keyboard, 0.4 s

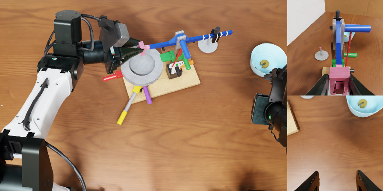R 307 698 229, 5 82 57, 100 1 -9, 38. L -17 650 361, 93 27 26, 27 0 -96, 20. Camera 898, 0 94 33, 100 0 0

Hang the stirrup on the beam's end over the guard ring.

L> d1 f1 x20
